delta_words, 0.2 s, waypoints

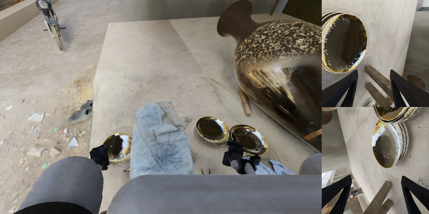R 349 682 367, 14 49 86, -9 87 -48, 78. L -287 684 350, -6 50 86, -4 -86 50, 49. Base. Camera 901, 0 72 69, 100 0 0

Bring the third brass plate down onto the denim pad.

R right 0 tipaway 0 open 1 L right 9 down 20 near 9 tipnear 2 ccw 3 open 2 B500500500
